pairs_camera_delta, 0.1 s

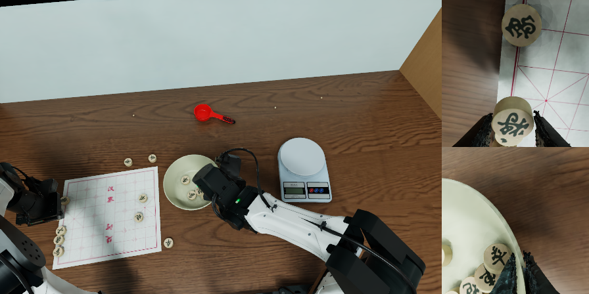R -2 94 767, -14 -20 97, 98 14 17, 7. L -482 200 778, 0 46 89, 97 -23 12, 25. Camera 813, -2 -50 -87

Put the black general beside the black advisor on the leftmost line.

R: position x=+0 y=+0 z=+0 grip=-7 | L: position x=+3 y=+7 z=-1 rotation rx=+0.0 ry=+0.7 rz=-0.1 grip=-3
